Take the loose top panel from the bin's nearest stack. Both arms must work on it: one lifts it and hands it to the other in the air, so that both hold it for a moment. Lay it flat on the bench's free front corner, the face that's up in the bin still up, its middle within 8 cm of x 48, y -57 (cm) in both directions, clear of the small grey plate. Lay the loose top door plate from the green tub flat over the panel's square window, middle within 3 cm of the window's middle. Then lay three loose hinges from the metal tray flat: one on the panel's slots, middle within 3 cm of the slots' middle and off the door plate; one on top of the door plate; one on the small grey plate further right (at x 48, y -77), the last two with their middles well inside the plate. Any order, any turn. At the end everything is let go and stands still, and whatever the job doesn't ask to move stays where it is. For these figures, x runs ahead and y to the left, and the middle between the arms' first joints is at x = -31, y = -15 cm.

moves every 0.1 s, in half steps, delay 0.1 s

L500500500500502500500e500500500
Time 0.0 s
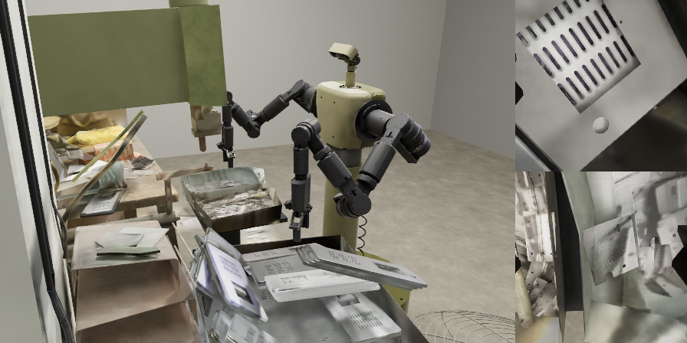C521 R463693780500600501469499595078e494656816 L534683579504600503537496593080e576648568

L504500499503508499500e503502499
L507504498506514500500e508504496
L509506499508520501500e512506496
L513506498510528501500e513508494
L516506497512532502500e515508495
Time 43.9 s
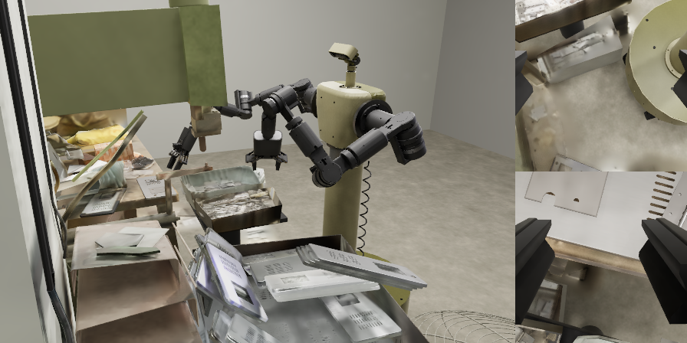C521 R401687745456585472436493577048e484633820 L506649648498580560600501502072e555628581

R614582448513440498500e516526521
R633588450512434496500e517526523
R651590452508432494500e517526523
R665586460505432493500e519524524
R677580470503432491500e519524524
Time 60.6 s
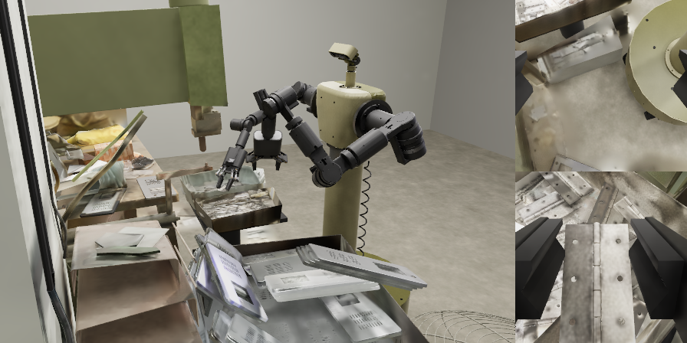C521 R453706744463570439412493546037e512639862 L506649648498580560600501502072e555628581

R305448528494532521490e472526460
R290436541492538523490e470526453
R287432560492542523490e464524447
R293426572491544520490e460520439
R306430585491546514490e459516432
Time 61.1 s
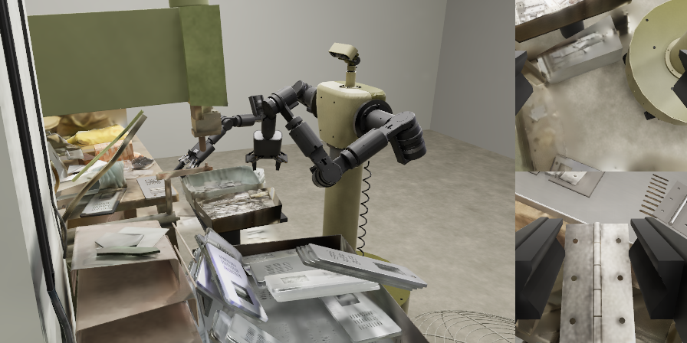C521 R398691756431556454436481574037e504645849 L506649648498580560600501502072e555628581

R326442593490546509490e457512425
R352458593489544507490e459506424
R378478590487544500490e461500424
R405496581487540495490e464494423
R430514564488534492490e467490426
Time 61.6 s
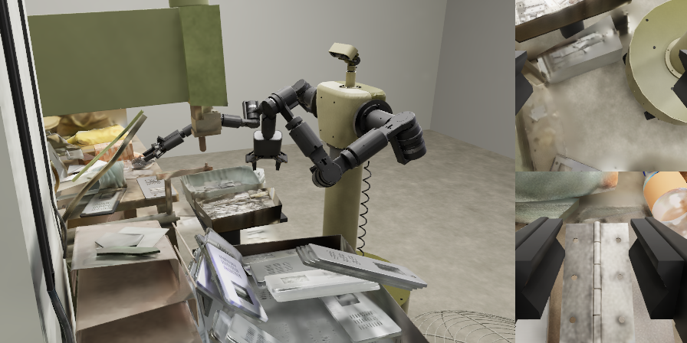C521 R357681782414549484474487596037e494647830 L506649648498580560600501502072e555628581

R453532549490530488490e470486430
R473542527490524486490e475484434
R487546512492520487490e480484442
R497546501492516487490e484482450
R505542493494510487490e487484459
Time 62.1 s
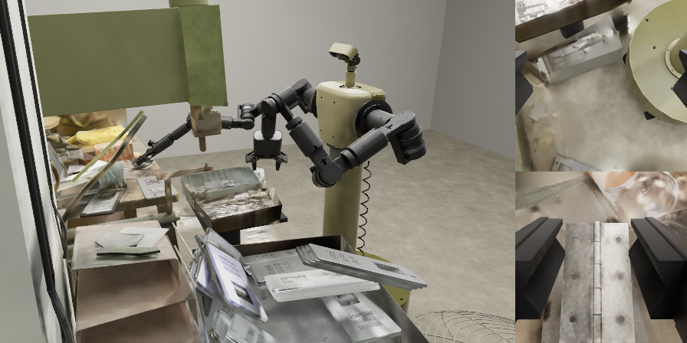C521 R348691792419559500497497600037e487644813 L506649648498580560600501502072e555628581

R505530491497506490490e492488469
R505518493498504495490e496492482
R501506496e498498495
hold
hold
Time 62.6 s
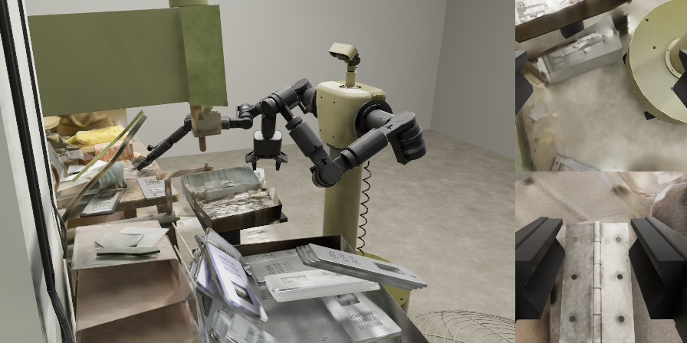C521 R349697791423563502502500600037e485642807 L506649648498580560600501502072e555628581

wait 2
R500510500
R500520500
R500514500500500500514
R500504500500500500514
R500500500500500500512
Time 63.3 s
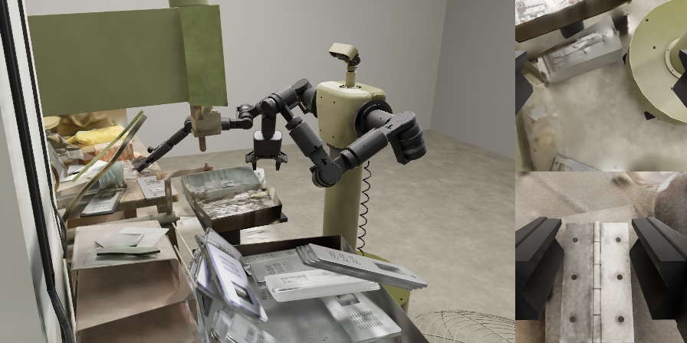C521 R349700791423563502502500600041e485642807 L506649648498580560600501502072e555628581

R500500500500500500505
hold
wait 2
R500474500
R500450500
R523436508
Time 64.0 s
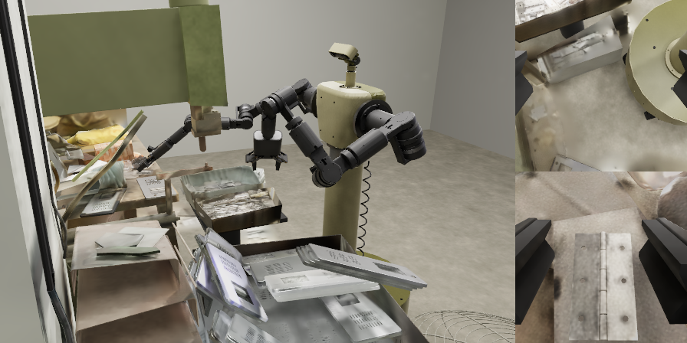C521 R349696790423564501502500600048e486642808 L506649648498580560600501502072e555628581

R546432519
R557448525
R555458524
R531478513
R507496505
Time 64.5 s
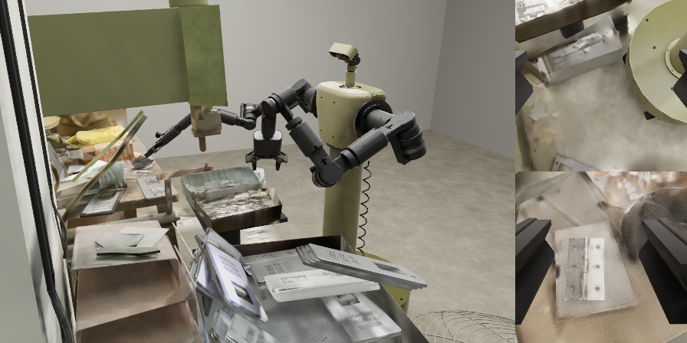C521 R360680795422563501502500600048e489646820 L506649648498580560600501502072e555628581

hold
hold
hold
hold
hold
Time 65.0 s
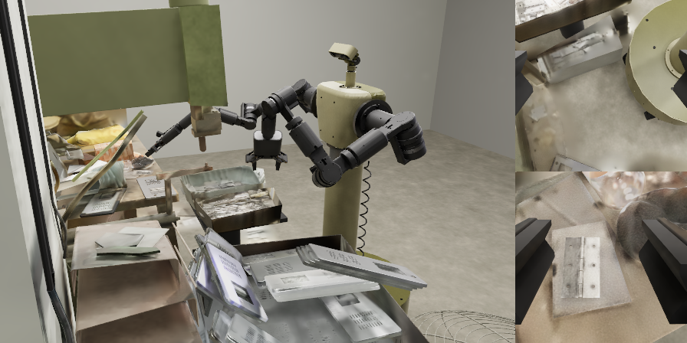C521 R361680795422563502502500600048e490646822 L506649648498580560600501502072e555628581

hold
hold
hold
hold
hold
